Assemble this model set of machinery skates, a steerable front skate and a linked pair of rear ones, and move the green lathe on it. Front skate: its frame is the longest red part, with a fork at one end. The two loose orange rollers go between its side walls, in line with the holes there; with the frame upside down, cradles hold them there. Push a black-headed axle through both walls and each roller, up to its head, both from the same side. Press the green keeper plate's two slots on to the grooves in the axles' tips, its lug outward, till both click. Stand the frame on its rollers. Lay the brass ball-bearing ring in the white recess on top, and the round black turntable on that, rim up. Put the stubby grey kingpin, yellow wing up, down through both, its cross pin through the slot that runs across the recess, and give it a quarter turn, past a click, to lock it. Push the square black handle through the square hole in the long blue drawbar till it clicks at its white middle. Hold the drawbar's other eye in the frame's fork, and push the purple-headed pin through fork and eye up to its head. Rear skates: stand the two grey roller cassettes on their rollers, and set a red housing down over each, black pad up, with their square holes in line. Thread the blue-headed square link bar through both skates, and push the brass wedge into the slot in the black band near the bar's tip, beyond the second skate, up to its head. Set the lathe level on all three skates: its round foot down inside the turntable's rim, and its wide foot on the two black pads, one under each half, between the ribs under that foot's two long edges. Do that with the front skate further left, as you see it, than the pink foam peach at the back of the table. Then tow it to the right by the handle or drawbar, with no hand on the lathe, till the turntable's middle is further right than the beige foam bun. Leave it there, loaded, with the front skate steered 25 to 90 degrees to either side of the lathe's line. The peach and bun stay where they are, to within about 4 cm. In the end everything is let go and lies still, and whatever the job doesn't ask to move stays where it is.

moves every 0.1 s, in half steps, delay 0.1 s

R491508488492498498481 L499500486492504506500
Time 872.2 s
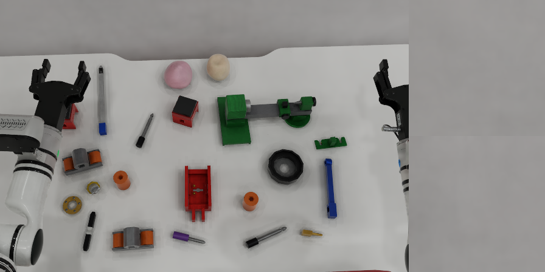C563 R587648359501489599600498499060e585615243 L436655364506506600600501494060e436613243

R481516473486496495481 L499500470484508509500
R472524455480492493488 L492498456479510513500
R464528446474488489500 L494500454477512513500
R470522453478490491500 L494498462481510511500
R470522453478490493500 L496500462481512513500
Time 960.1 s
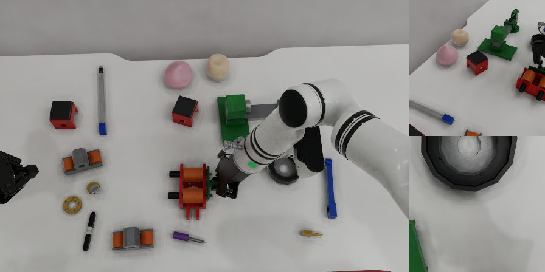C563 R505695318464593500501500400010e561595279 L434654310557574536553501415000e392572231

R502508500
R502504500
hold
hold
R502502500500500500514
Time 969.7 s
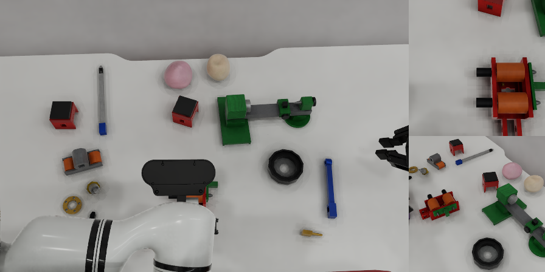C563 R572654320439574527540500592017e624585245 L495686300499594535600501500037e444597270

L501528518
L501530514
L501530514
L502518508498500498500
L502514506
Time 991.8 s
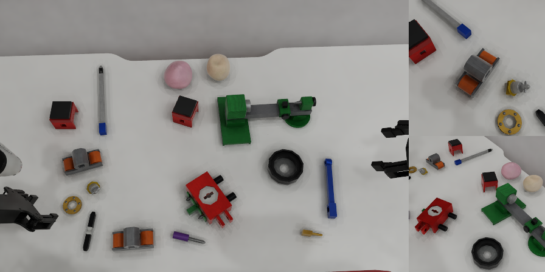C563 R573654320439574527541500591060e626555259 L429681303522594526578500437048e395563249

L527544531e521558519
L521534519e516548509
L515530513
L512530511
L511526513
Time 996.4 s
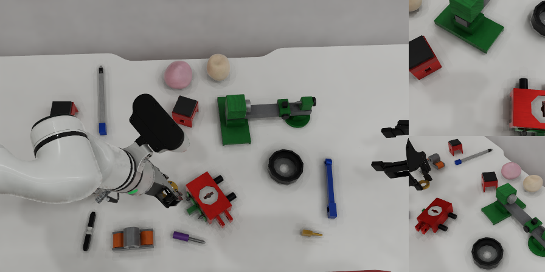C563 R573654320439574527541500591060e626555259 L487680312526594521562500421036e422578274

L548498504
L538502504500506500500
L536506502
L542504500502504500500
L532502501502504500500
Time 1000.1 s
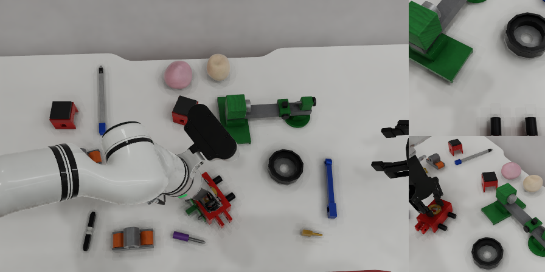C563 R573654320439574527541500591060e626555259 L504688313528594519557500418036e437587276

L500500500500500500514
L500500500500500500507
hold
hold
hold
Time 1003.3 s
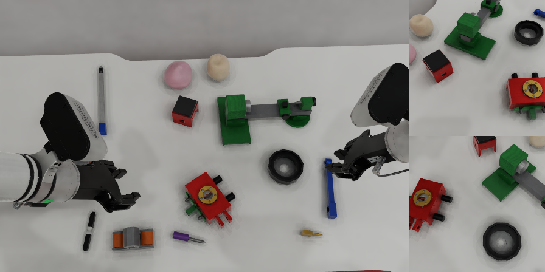C563 R556666319467593517557505582025e609549279 L467663308543586527553500415043e398566253

R468514499495500488500 L448488506504494492500
R472516499495500488500 L450490504502494492500
R472526499493508484500e447526530 L442482503504500490500
R458530498491506482500e434536533 L424480505504496490500
R470518499495502488500 L450490502500496492500
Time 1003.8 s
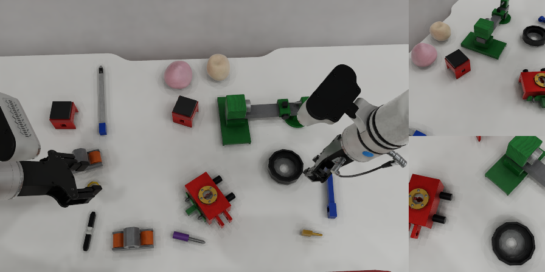C563 R547672318483598511563502578025e597554287 L450658310550580532552501415043e393566240

R482512501 L458492500500496492500
R496516502500500498500e502532498 L462488502504500492500
R498518500e506540496 L456490502502496494500
R496514498498502498500 L466492503502498494500
R496510500 L472492503
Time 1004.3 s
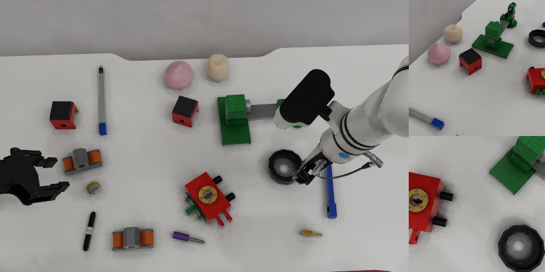C563 R544675319485598510563501578025e593561288 L441656310554577534553501415043e392569234

R496508500e506528494 L482496501500498496500
R498504500e514532491 L486496501
R498502496 L486496501500500496500
L486494503
L488496503502498496500
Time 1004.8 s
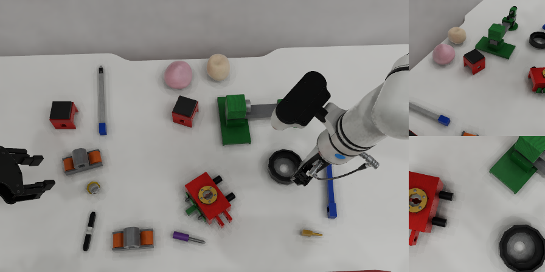C563 R544676319486598510563501578025e594565287 L436654310555576534553500415043e392570233

Re508524490 L488496501
Re510528490 L488498499
L494498502
hold
hold
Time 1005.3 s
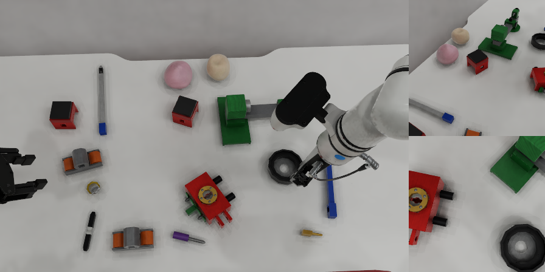C563 R544677318486598510563501578025e595568286 L434654310556575535553500415043e392571232

hold
hold
hold
hold
hold
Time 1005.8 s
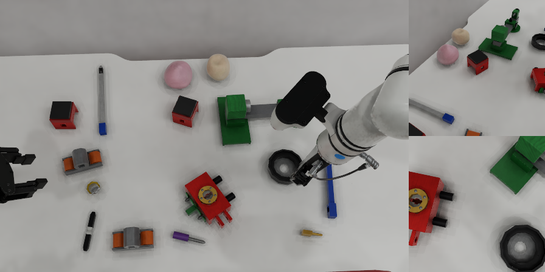C563 R544676319486598510563501578025e594569286 L434654310556575536553500415043e392571232

hold
R492516508
R485532513
R477550519
R475554519
R481538511
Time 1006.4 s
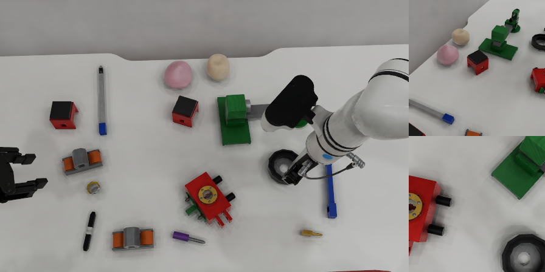C563 R540685322486598510562501578025e590575287 L434654310556575536553500415043e392571232

R488530507e478534493
R492532510e480534491
R492532504
R496518504
R496514504
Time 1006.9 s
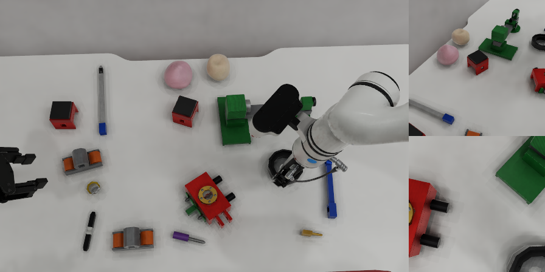C563 R538691323486599510563501578025e584582286 L434654310556575536553500415043e392571232

R498516504
R496518502
R496510502
R496510502
R498512504
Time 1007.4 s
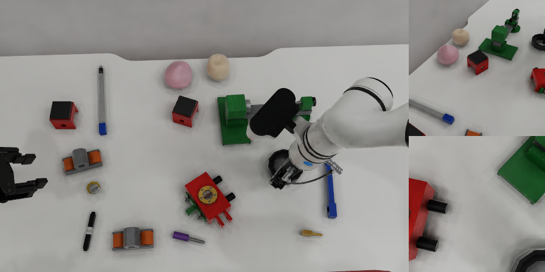C563 R537695324486599510563501578025e582584285 L434654310556575536553500415043e392571232

R498512502
R498508502500502500492
R498504502500502500492
R498502502500502500478
R498500504500502502482
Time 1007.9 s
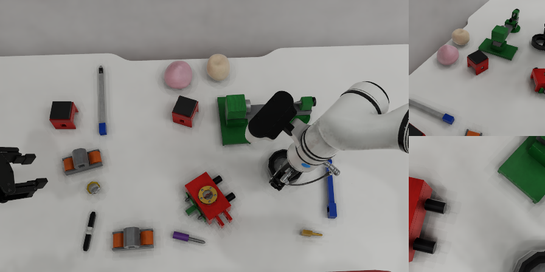C563 R537697324487599510563501578017e580586284 L434654310556575536553500415043e392571232

R498500502500500502487
R498500502500500500487
R498500502500502500487
hold
hold
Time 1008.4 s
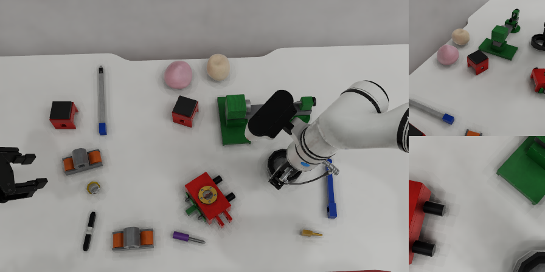C563 R537697324486599510564501577015e580585285 L434654310556575536553500415043e392571232

hold
R498482500
R498466498
R474454489502486500490
R451454476502476498490
R433462467500472498490
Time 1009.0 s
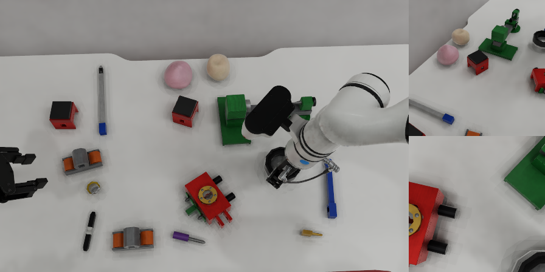C563 R533691322485599509560501580015e581582286 L434654310556575536553500415043e392571232

R437472469502472498490
R439476469502474498490
R459484478500482500490
R459484480500482500490
R451480474500480498490
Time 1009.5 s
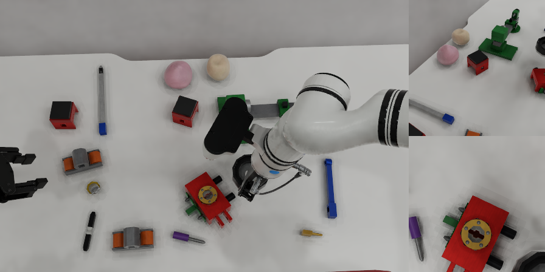C563 R519685314484599506542501591015e574578289 L434654310556575536553500415043e392571232

R433476467502476500490
R455482478502482500490
R465488484500486500490
R467490485500486500490
R463490482500486500490
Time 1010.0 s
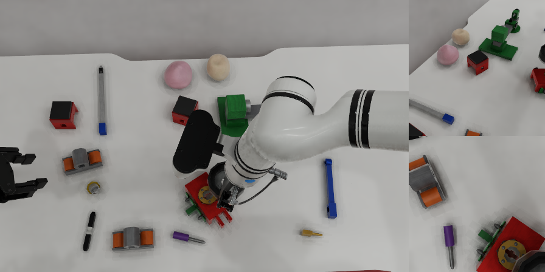C563 R507681308483599504526500597015e567576289 L434654310556575536553500415043e392571232

R473492487502490500490
R476492491502492500490
R484494495500494500490
R490502498
R496510500500498500490
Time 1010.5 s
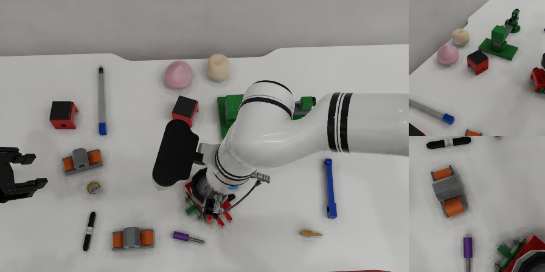C563 R502680305483599503519500598015e562576289 L434654310556575536553500415043e392571232

R494512498
R496514500
R496514500502498500490
R500510502
R502504502
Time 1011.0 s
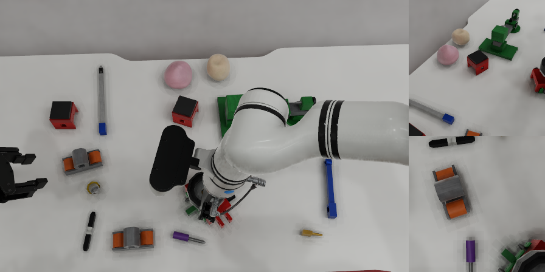C563 R500683304483598503517500598015e561578288 L434654310556575536553500415043e392571232

R502500504
R502500504
R502500504
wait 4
R500506500
R502512500
R502514498
R502512498
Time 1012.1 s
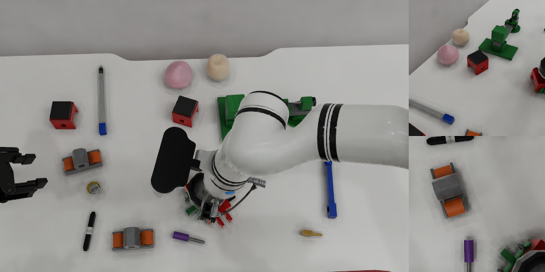C563 R501684305483598503518500598015e561579288 L434654310556575536553500415043e392571232

R500512498
R498508498
hold
hold
hold
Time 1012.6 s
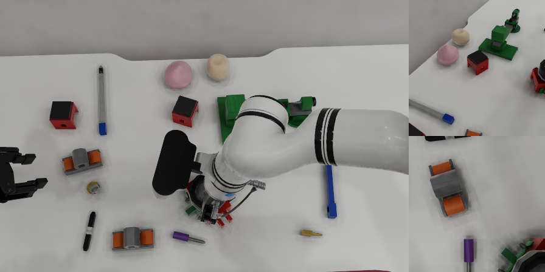C563 R501686305483598503518500598015e560580287 L434654310556575536553500415043e392571232

R498500500500500498514
R500500500500500498505
hold
hold
hold
hold
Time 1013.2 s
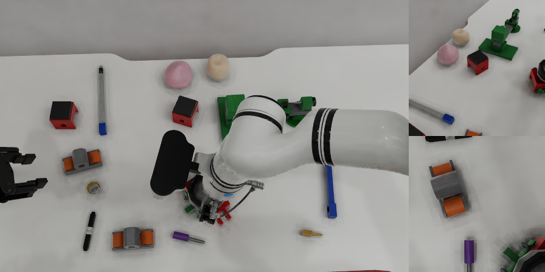C563 R500686305483599503517500598019e560580287 L434654310556575536553500415043e392571232

hold
R502490500
R504478500
R506464500
R506458500
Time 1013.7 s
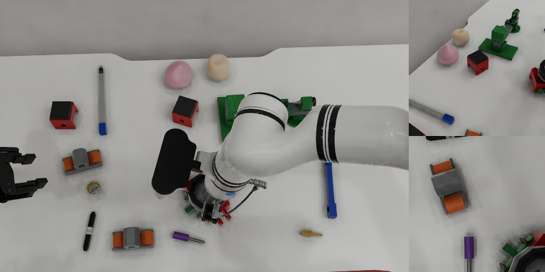C563 R502684305484599503518500598019e561578288 L434654310556575536553500415043e392571232

R514450499
R522442495
R528442495
R528446495
R516468497
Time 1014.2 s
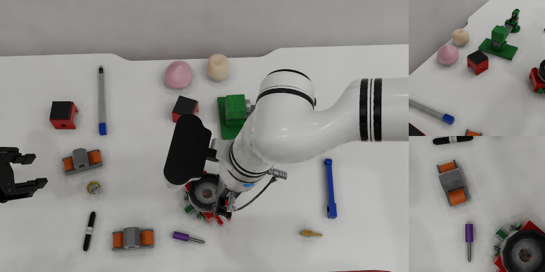C563 R507671304484599503518499598019e569570291 L434654310556575536553500415043e392571232

R504488498
R498498498
hold
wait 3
R512496503500502504500 L508506498502488494495
R526492507502502506500 L516512497503474488495
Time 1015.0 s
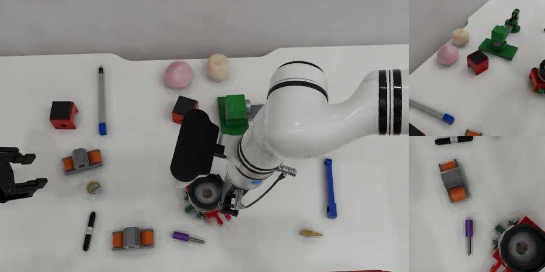C563 R509668303483598503518500598019e575568291 L434654311556573538556500417041e392572230

R549488516506506510500 L518518491501470486492
R563486519507506514500 L518516493501470486494
R559490515505506512500 L514512497500478490500
R558490513503506512500 L514512495500480492500
R559486515505506516500 L514514495498476492500
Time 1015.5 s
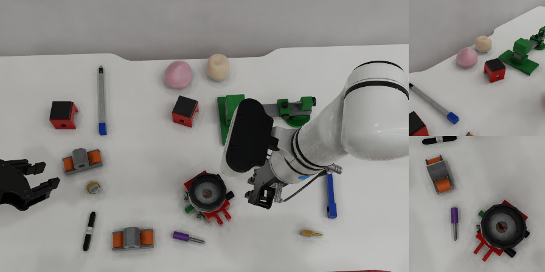C563 R522665307473596508522498598019e593565287 L438657310553567552573494432033e393575221

R567486519505508514500 L516516491496476490500
R567486517505508514500 L516514493496478492500
R567484519505510516500 L516516493496476492500
R567486519505510516500 L518516491496478492500
R567486519505510516500 L516516493494478494500
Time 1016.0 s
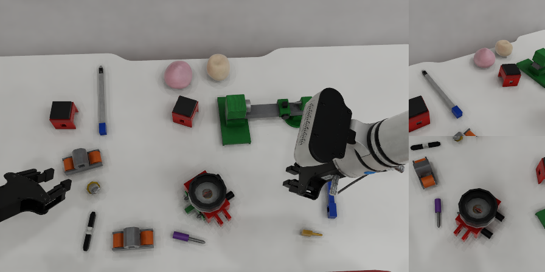C563 R539661311461591515528496596019e613563275 L442661309546565560586486450033e393576217

R569484519503510516500 L516514495494476494500
R569486521503510516500 L516512495494480496500
R569486521503512516500 L516512495494480496500
R571486521503512518500 L514512497494478498500
R571488519503510516500 L516512497492478498500
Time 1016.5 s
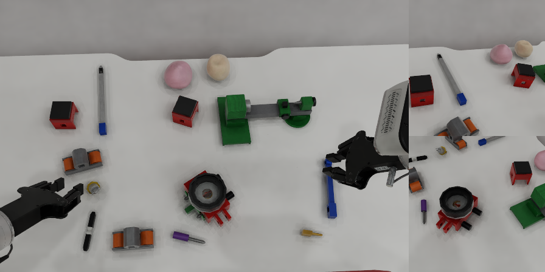C563 R555657316448583521533497594019e624564260 L446665307536567565593478471033e392573223

R571488519501512516500 L516510497492476498500
R569486517501510518500 L516512499492472498500e508514540
R555490514501508514500 L516512495492478498500e509522520
R542494510500508510500 L520514493490474498500
R530492507500504510500 L520516493488468499500
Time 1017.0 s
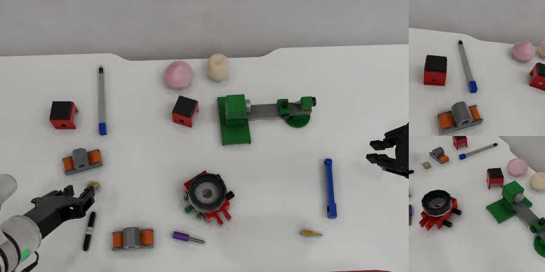C563 R570654319441576526539499592019e628570250 L448668307523571566597476491033e394574233

R520496505500504506500 L528516491486466499500
R506500502 L526516493488464501500e543576520
L524516493488464505500e556590512
L524518491488462503500
L524518493490464506500
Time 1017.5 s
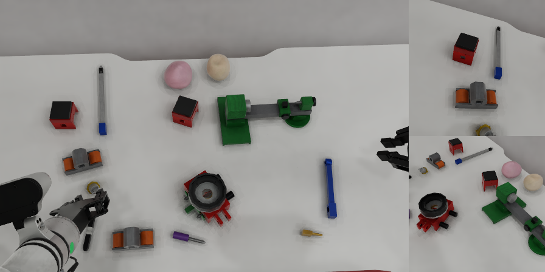C563 R573654320439575527541500591019e628571249 L452672305500578562595480524033e404590241

L522516495490466510500
L520516495489466512500
L520516497491466512500
L516518497491466514500
L512516499493470514500
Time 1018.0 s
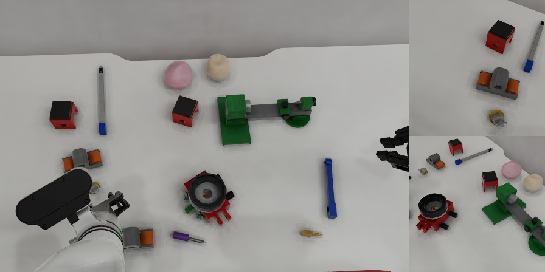C563 R573654320439574527541500591019e628571249 L456677304472582550582494557033e426606249

L510510498496480510500
L504510500498490504500
L498512504
L494512508500496502500
L494512508e505492516
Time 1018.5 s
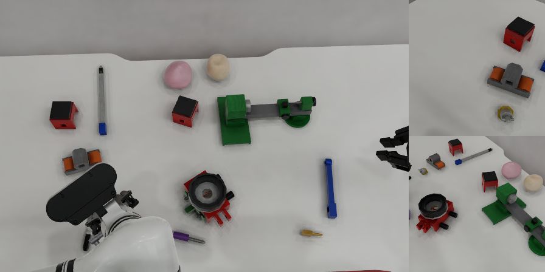C563 R573654320439574527541500591019e628571249 L457680304463581545576499564033e437609253

L498508504e503490518
L498502502
hold
hold
hold
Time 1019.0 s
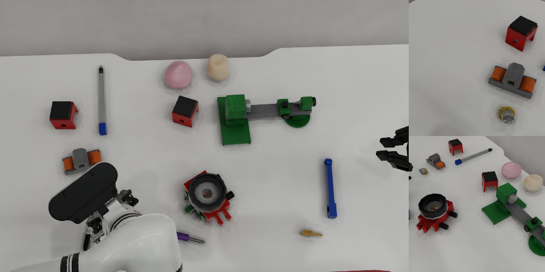C563 R573654320439574527541500591019e628571249 L456681305463581545576499565033e437608255

L487512513
L479522525
L466530537
L466532539498498502500
L473522527
L483520521
